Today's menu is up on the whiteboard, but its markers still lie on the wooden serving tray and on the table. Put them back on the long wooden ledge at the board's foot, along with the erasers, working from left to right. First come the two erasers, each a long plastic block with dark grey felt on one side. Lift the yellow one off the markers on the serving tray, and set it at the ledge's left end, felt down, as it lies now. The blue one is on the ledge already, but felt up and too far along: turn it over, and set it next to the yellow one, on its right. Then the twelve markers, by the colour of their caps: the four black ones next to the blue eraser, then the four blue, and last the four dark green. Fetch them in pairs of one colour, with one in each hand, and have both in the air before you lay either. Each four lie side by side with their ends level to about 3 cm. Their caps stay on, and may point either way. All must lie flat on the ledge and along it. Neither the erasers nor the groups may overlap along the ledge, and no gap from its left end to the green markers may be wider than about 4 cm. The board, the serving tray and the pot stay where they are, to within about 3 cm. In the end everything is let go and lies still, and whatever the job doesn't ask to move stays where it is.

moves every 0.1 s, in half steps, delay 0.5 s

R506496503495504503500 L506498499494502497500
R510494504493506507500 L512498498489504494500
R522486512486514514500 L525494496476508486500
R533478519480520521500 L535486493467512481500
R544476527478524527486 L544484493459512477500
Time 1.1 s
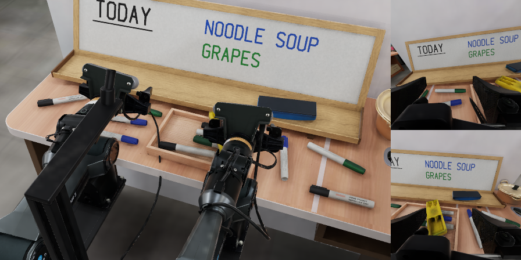C542 R532658429524534591597496476100 L464651457527523594595511470100

R550480532477526529486 L546484491455512477500
R557488535477526531484 L550488492453508478500
R561496538479526531490 L552488492451508480500
R564504541481524529486 L554490492450504484493
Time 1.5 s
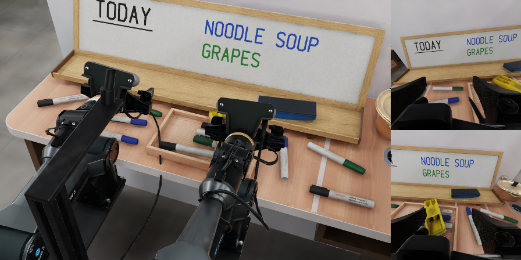C542 R533658429525539589597497474100 L465652457529528592594508468100

R567510539483524530490 L556490493449500488493
R569516537483522528493 L556494495450494494493
R567520535486522526500 L553496498452490498500
R566526531488520524500 L557500499453486501494
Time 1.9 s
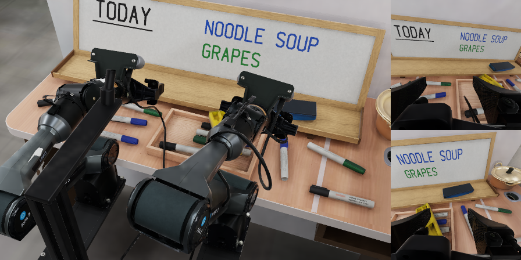C542 R541655434530556578591507460081 L471650456538545581592490462100

R565530526490520525500 L561502496453486505500
R557530521492518523500 L568508491454484509494
R550524518493514517500 L573510489455482513500
R539520512496510514500 L575516484461478518495
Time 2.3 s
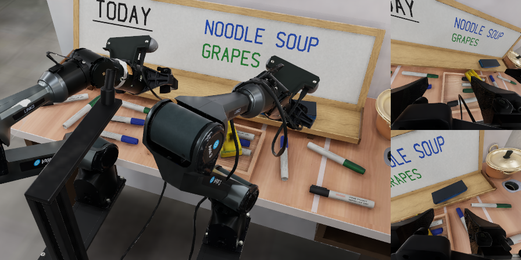C542 R554658441529570565581518444066 L482649454544566561590472466091

R531518509496508512500 L576520482464476521500
R519510507499504508500 L574526477472474524500
R511502506 L571526475478474525500
R506498503 L565526472486476524500
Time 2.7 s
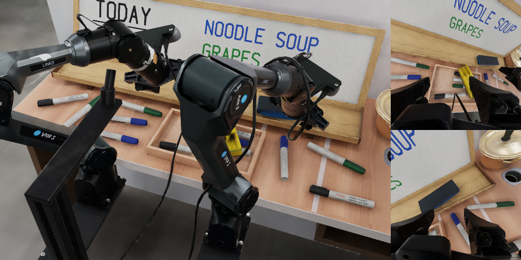C542 R564664445526579556571524434066 L492650453537582544593468481084

R504496503 L555524474491478521500
R504496503 L542522478495482517500
R504496503 L531518481498484514500
R502498502 L525514482500488512500
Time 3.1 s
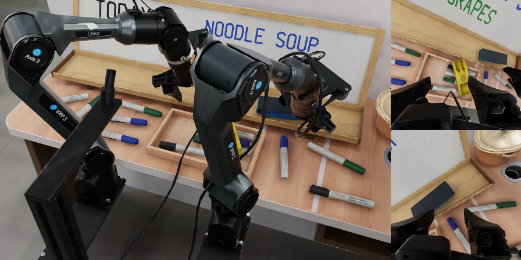C542 R568667446523581553566527430066 L504655450523592531597477496081

L521510485500490510500
L516508488501492508500
L511504492501494506500
L509504493501494506500
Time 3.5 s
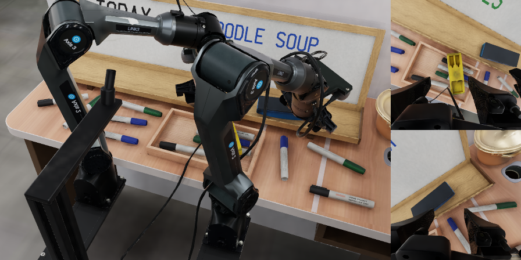C542 R568667446523581553566527430066 L514659446508596526599489509081

L509504491501494506500
L511506492503494507500
L512506490503494507500
L507504493501496504500
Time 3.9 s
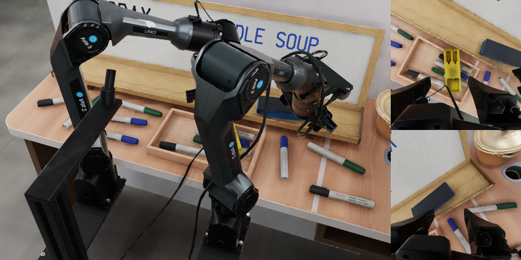C542 R569667446523581554566527430066 L518662443502597526599494515081

L503500496
hold
hold
L499510504501498504495
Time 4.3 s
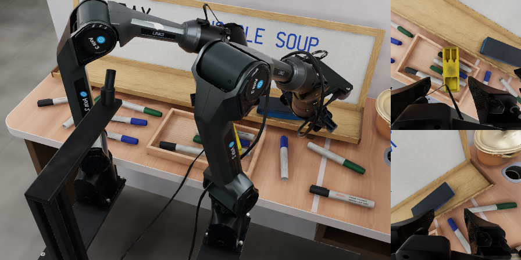C542 R569667446523581554566527430066 L520663442499597526598496517081

L499522508501500504495
L498548516501500508493
L494568523501500508495
L494576523499500508500
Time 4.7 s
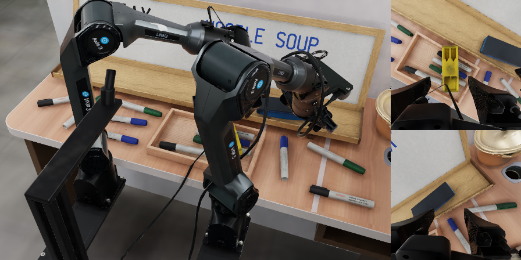C542 R569667446523581554566527430066 L521664441498596526598497518081

L494572523
L495556519
L496546515
L496530512500500500489
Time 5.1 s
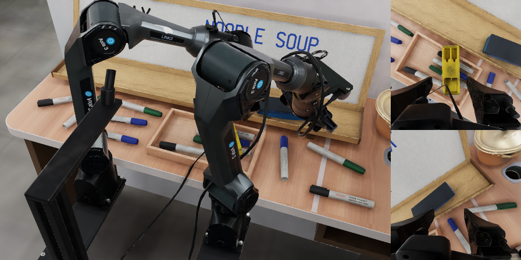C542 R569667446523581554566527430066 L520666442495596527598500518074

L497518508500500500489
R500500502500502500500 L495510505500498500495
R497498504498504500500 L495508503
R493498507498508500500 L495508503500498500460
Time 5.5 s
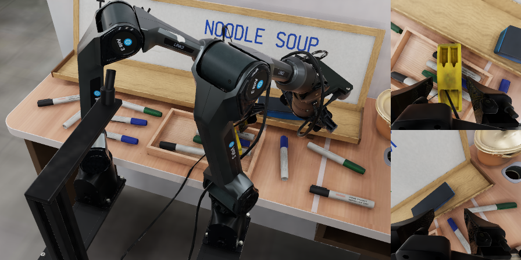C542 R569667446523581554566527430066 L520678445492596526598504518072

R490498511496512497500 L493508503500500500460
R492496513497512495500 L495506503500500502460
R494492515499514496500 L493504503500500502460
R496490515501514496500 L493492503500500502460
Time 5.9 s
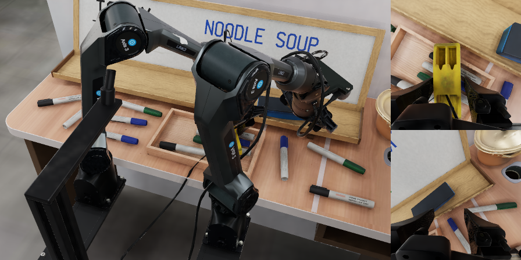C542 R569667446523581554566528430066 L520681446492596526598503518062

R495490517501514496500 L495482503500500502460
R493490517501514494500 L491456505500496502490
R493490517499514494500 L491428507500490500490
R491492517499514496500 L477418519500484498490
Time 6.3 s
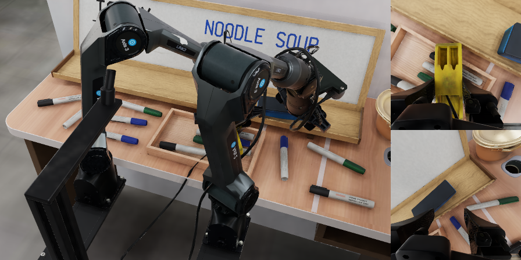C542 R566668448525583549561526425066 L520681446492596526598503518048

R489494517498514498500 L467420527501482496490
R485498516496516497500 L452438535500480498490
R485498516494518497500 L443454538500480498490
R483496520494520497500 L439468539499480496490
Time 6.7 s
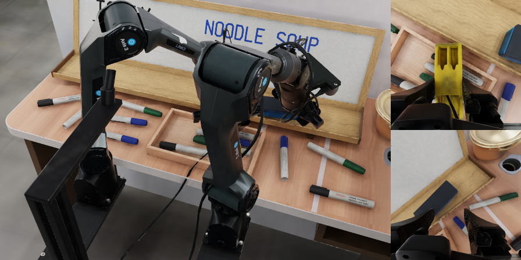C542 R564667450530584546556524420066 L519679446490596526598505519048

R482494522494522497500 L435478540498482498490
R476494525492526497500 L433486540498482498490
R474494526492530497500 L435490540498482498490
R469494530490538496500 L437490541499482496490
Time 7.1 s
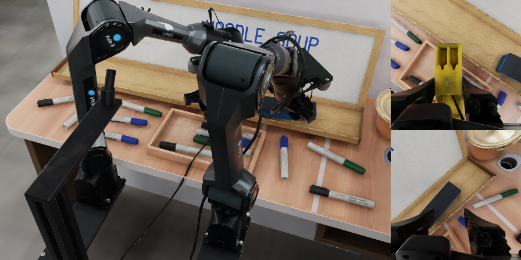C542 R562666453535584542549522416066 L512669452488596526595504530048

R466494533490542496500 L441490541501482496490
R469492530488546496500 L443490544501482494490
R474494522486548496500 L443490544501482494490
R482494513486548496500 L442490546501484496490
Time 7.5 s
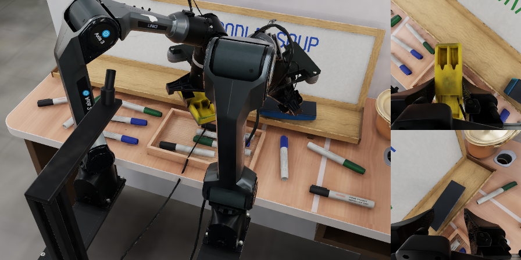C542 R558665457540585534538518409066 L500667460484596524591505542048

R484494510486548496500 L442490546503484496490
R490498500490532496500 L442492546503484494490
R495498495494518497500 L442492548503482494490
R497500491496508497500 L442492548503484496490
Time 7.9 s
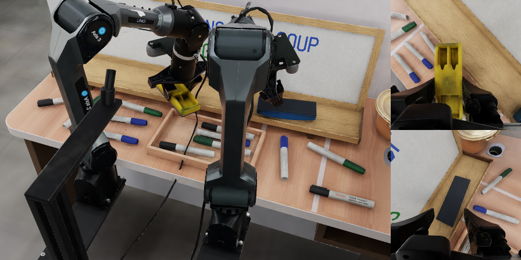C542 R552664464547586520517514402066 L488668468480596521585506553048

R499498494 L444492550503484496490
R499498496 L445492552503484496490
R501498496 L447490556503482496490
L446490558503482494490
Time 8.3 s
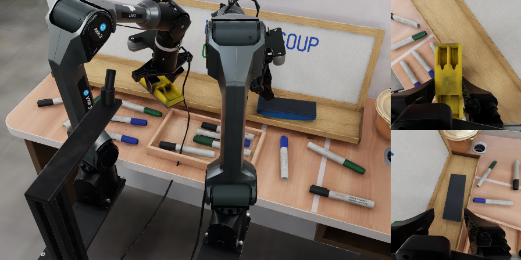C542 R549664467551586504496508400066 L476668475479596518578506562048

L446490558505482495490
L446490558505484497490
L446488558505484497490
L444488558505484497490
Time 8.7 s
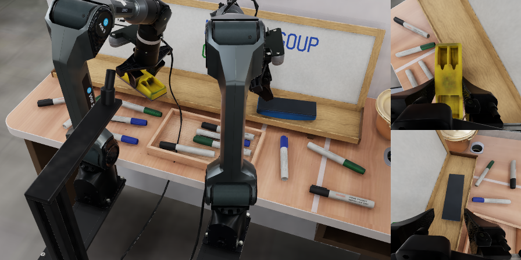C542 R549664467551586503494507400066 L464669482476596515570506571048

L442488558505482497490
L442488558505482497490
L443488556505482497490
L447488552503484496490
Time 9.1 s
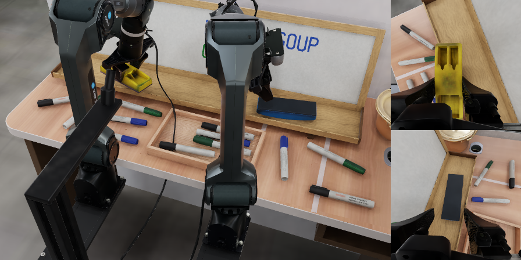C542 R549664466552586502493506400066 L453669490475596512561506579048

L454488545503486496490
L466488537502488498490
L473488530502488498490
L480486527502490498490
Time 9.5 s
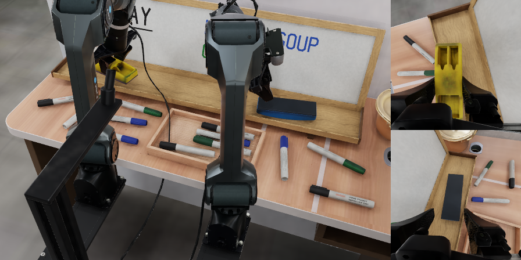C542 R549664466552586502493506400066 L442670499474596510552505585048

L484486524502490498490
L489486520502492498490
L496486515503494496490
L496484514503492496490
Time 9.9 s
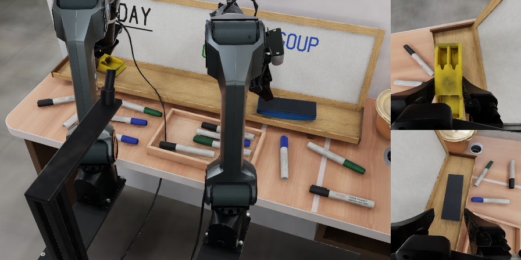C542 R549664466552586502494506400066 L433671506473596508544505589048

L496484515505490497490
L494484515504488499490
L496484515504488499490
L500484512502492498490
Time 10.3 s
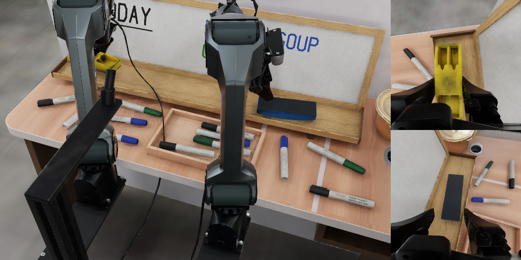C542 R549664466552586502494506400066 L429671509473596506540505591048

L502484511
L505484509
L505484507
L505484507
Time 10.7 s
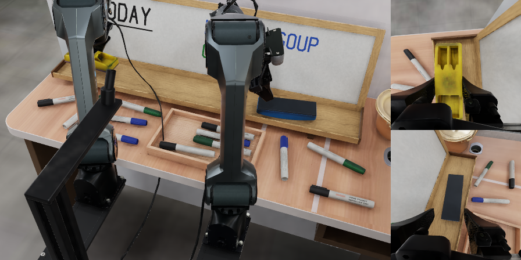C542 R549664466552586502494506400066 L427671510473596505536505593048

L505484507
L505486505
L506490503
L504494503
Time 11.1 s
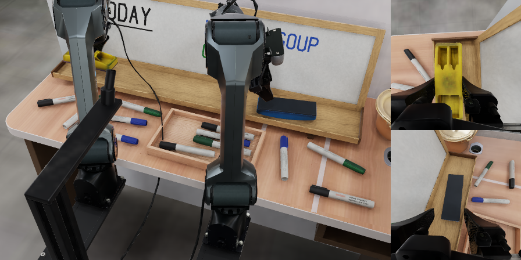C542 R549664466552586502494506400066 L426671510473596504534505594048

L502494502
L502496500
hold
hold
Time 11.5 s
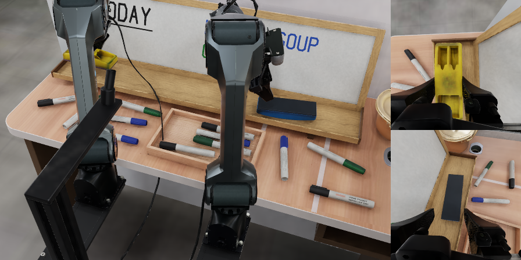C542 R549664466552586502494506400066 L426670511473596505533505594048

hold
hold
hold
R504510499 L498512502
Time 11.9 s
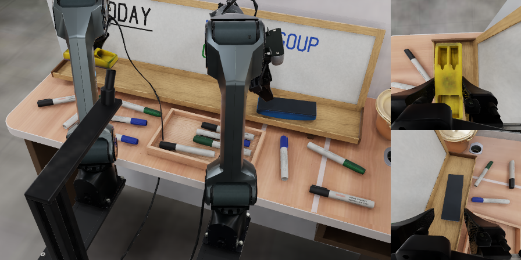C542 R549664466552586502494506400066 L427670511473596505533504594048

R511522498496502499500 L494522501
R523544496490504498500 L489540502
R533562495486506498500 L487554504
R537564494490506496500 L485556506
R535558495494504497500 L485552506
R529546496 L489536504
R525538498 L491522503
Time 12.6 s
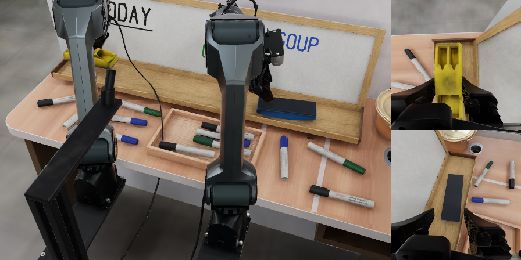C542 R550665466552585500493505400066 L427670511473596505533504594048

R514526498 L494514501500502502516
R509516497 L494512501500502502516
R504510499 L494512499500502502513
R505508497 L494510499
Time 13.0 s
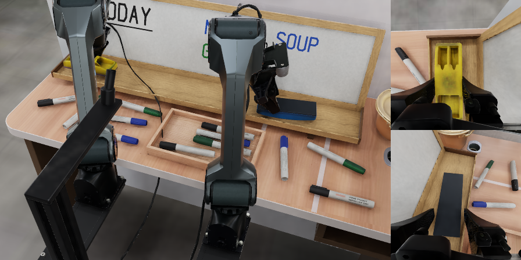C542 R555674465554584493490498400066 L425677512474597505532504595048

R503508496500500502460 L498498498
R503508496500500502460 L503484496
R502508498500500502460 L517460493502504490500
R500506498500500502460 L530438491505506481500
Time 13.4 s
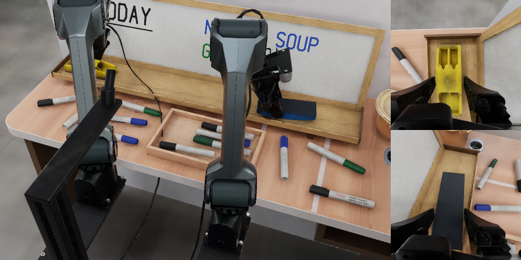C542 R557678465554584493490498400066 L425678512474597506532503595061

R500494498500500502460 L551430484509510469500
R500482498500500502460 L566434480512512461500
R498454498506498511490 L577446476513514457505
R496428501513496522490 L584460469511514455505
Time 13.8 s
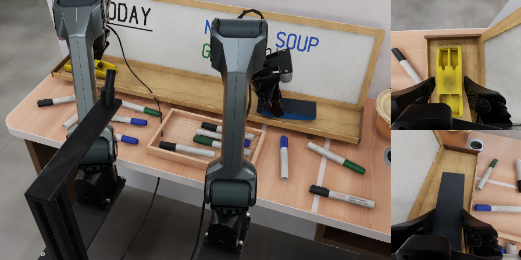C542 R558678465554584494490499400051 L425678512474596506533503594062

R485408506519492533490 L588468465509514455507
R474402510522490538490 L588470465511514455505
R455408513522488542490 L590470466511516455506
R445416516524486542490 L590468468513516455500
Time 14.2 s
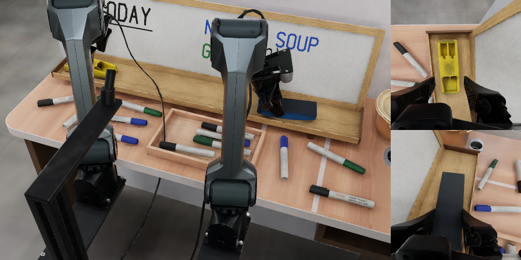C542 R558678465553584494491498400050 L432667510489599513536492593063

R432426520523486544490 L590468472515514456506
R423434524525486544490 L590466472515514456500
R415444527525486544490 L587466473517514456500
R410450528527486545490 L585466475517514454500
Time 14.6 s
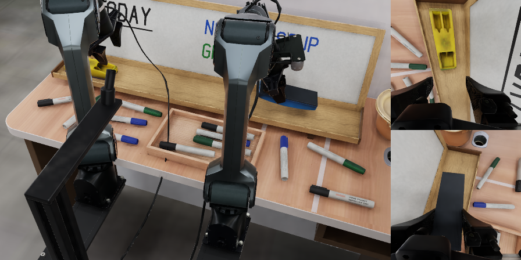C542 R556666466538593503493507400050 L445663504514597518539478590072

R408458530527486545490 L576468478517514454500
R406462532529486545490 L570468483517514454500
R404468531528486543490 L557472485517514456500
R404474533530486543490 L551474486517514456500
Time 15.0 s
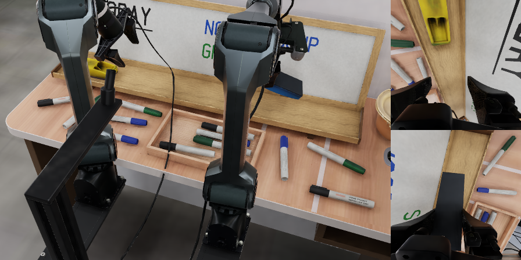C542 R547656469514598516496517402050 L459658498538590521538464585078

R405476536532486543490 L534478489513510468500
R405476536532486543490 L521482495507506481500
R405478536532488543490 L512488498504504490500
R407478536532488543490 L509492497501504494500
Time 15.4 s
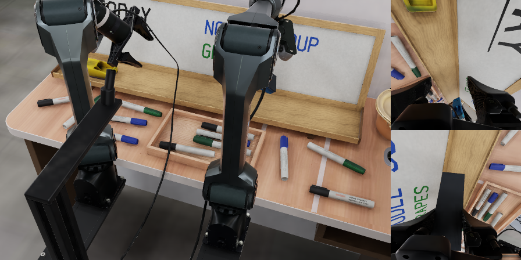C542 R533653473488595527496527404050 L470655495559576526532448579078

R407482538531488545490 L509494497501504494500
R405486538531488545490 L508494499501504494500
R409490536530490543490 L506494499
R420490532527490537490 L504496501
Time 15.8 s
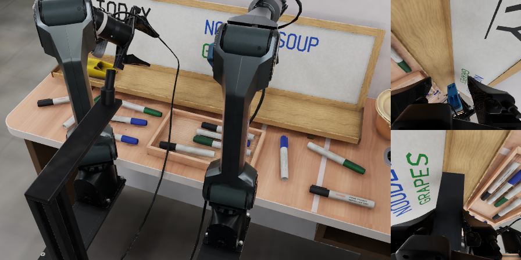C542 R520652477467587536494536407050 L474653494570566527527440575078

R435488526524492530490
R448488522522494528490
R455488517520494527490
R461486514516494525490
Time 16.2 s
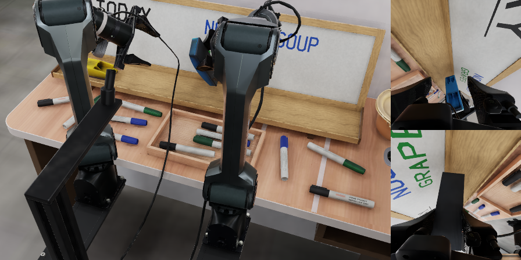C542 R504652482442567546487548413050 L475652494572564527527439575078

R464484511515492523490
R469482505513492518490
R469482503513492520490
R469482503515492523490
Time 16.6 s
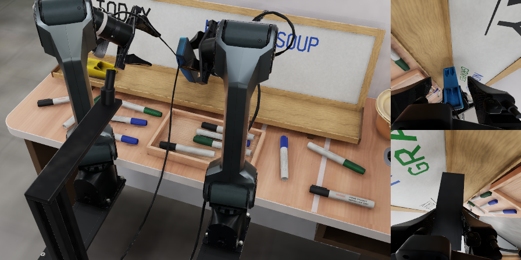C542 R496654487432552551481555419050 L475652493573564526526439575078

R469482505516492525490
R469480505518490527490
R475478504515492521490
R482478501510494514490
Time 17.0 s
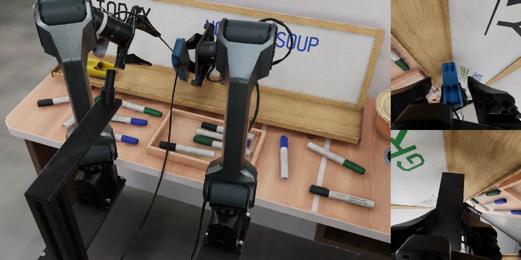C542 R492655488426543552477557421050 L475652494573564526526439575078

R486478500509496507490
R488478498507498505490
R488478498507498505490
R488478498505498507490
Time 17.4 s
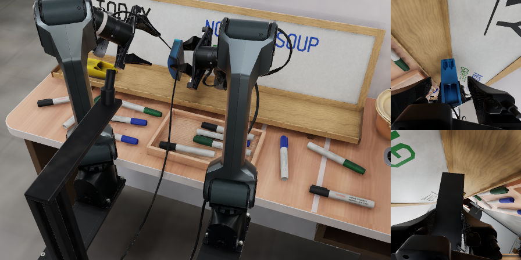C542 R489656489421532552473559423050 L475652494573564526526439575078

R490480498505498505490
R494484499
R498488500
R500492500
